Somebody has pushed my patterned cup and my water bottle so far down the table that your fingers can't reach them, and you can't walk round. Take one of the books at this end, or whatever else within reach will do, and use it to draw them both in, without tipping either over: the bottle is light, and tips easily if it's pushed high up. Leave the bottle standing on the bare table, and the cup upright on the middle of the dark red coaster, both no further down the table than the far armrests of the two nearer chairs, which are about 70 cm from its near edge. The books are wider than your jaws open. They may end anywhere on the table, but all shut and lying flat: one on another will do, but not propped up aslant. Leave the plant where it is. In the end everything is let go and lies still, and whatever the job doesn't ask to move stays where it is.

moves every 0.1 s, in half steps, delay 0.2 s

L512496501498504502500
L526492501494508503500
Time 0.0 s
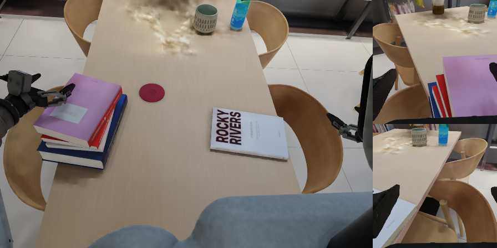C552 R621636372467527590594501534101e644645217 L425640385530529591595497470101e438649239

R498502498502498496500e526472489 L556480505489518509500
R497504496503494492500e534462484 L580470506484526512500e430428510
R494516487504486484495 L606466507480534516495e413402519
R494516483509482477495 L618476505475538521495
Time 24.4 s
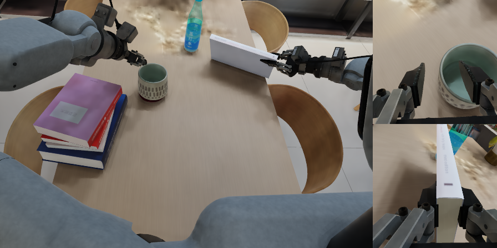C552 R577646431421532552533451581019e662573321 L477645418534571561587501450041e421559292

R485506377540480485490 L567492579513492494508
R481510377540482483490 L567502581511492493511
R485510379540484483490 L567502581511492493507e540534569
R483512379540482485490 L561508578513492494514e539542563
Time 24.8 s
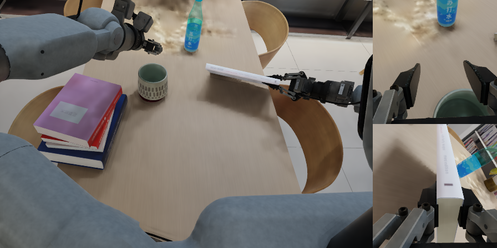C552 R576650407419530550513425565019e674575306 L489642431534564569589501455052e426561301

R485514379540482485490 L561514574513492494511
R486516381542484485490 L556526567513492494519
R486518383542486485490 L552530565513494494514
R487516396536488488490 L547538560511494495520
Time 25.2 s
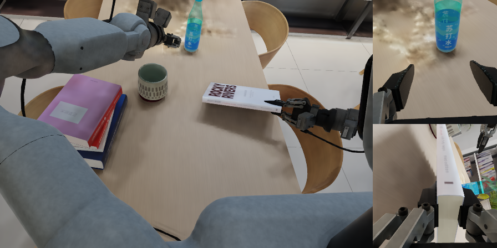C552 R574654384417527548493409540019e682579290 L501643447532556576592501460067e435568314

R487512410529488492490 L547536562513492496514e550562549
R490504438521492495490 L545532560513492496520e547564542
R493500461514496498490 L542532554511494495514
R496494483508498501490 L527520540506496497510
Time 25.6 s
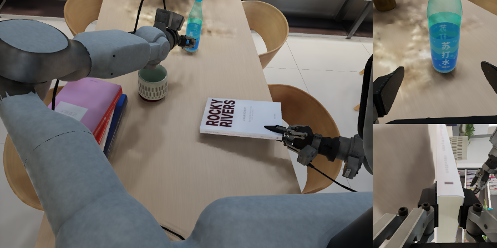C552 R573659365415525546480403516019e685583277 L511649459530548582594501465088e444577324

R497494494 L515514526504498497500
R498494498 L504502515
R498494500 L501502506
R498494500
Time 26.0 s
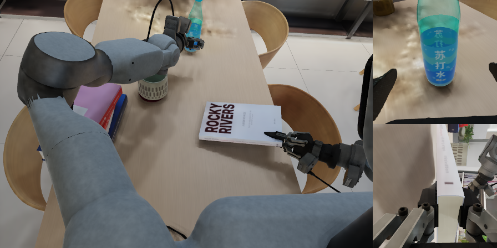C552 R572659361415524546479403512019e686584274 L516653466530543585594501467100e451584329

R498492500
R500496500
hold
hold
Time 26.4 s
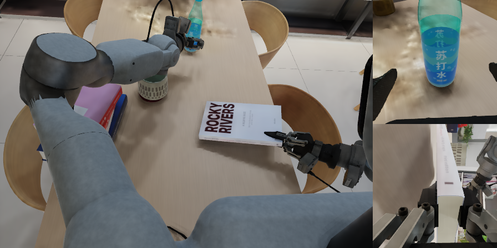C552 R572659361414523546480403512019e686584274 L516654467530543585594500467100e452584329

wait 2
L503504508
L506508517
L511518538
L515526554500498500500
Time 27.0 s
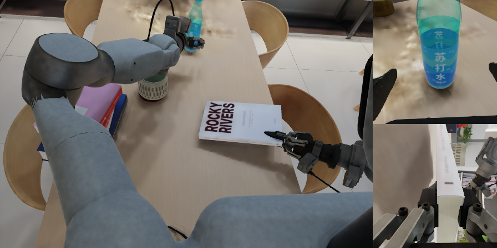C552 R572658361414523546480403511019e686584274 L517654468530543585594500467100e454585330

L514530564
L510530566500496502500
L502522553500494502483
L499514538500496500483e549540510
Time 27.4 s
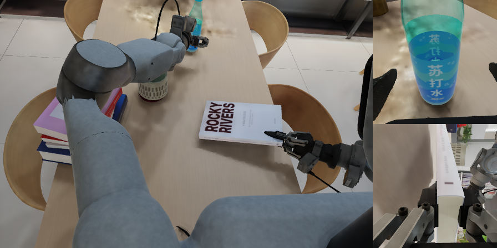C552 R572658361414523546480403511019e686584274 L522659478530543585594500466100e464591335

L493508521500498500468e522528503
L491504509500496498477
L496500503500498500467
L500500500500500500477
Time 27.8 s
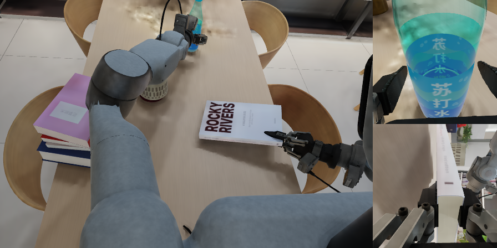C552 R572658361414523546480403511019e686584274 L523661484529543586595501468075e474598337

L500500500500500500485
L500500500500500500489
L500500500500500500489
L500500500500500500489
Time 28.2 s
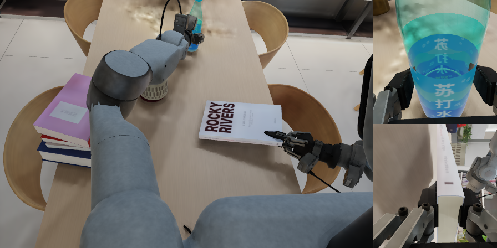C552 R572658361414523546480403511019e686584274 L522661484528543586595500468058e474598337

L500496500
L500492500
L500480500
L500466500
L500460502
L501466504
L502482502
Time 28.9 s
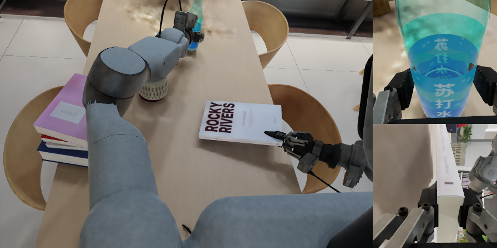C552 R572658361414523546480403511019e686584274 L522659484528544585595501468058e472596337

L502488502e496506498
L500492502e496506498
L500494502
hold
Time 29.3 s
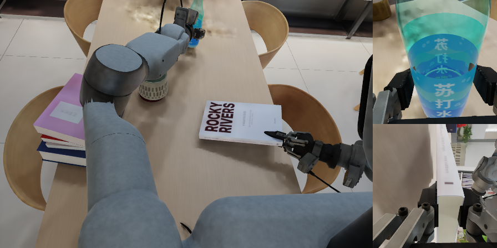C552 R572658361414523546480403511019e686584274 L522656484528543586595501468058e471595337

hold
hold
hold
R500500500498500498490 L501498488
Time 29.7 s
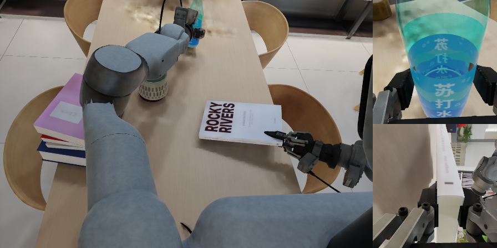C552 R572658361414523546480403511019e686584274 L522656484528543586595500468058e470595337

R500502500497500496490 L503498474
R498504500496500487526 L511500441
R496508500492500481526 L520498416500504500490
R494518501485500472529 L530502391500506500490
R492526501480500463513 L533502381500506500490e415504455
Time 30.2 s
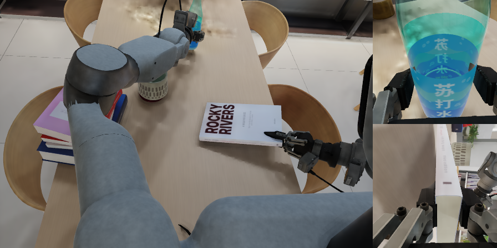C552 R572660361416529546474404514029e686584273 L521655477527543586595501470058e462593334

R490528501477498457512 L536504375498508500490e419514452
R486530500477496455507 L536504375499506496490
R496526498481496459509 L533504377498506498490
R507522491482498466505 L532506375498506498490
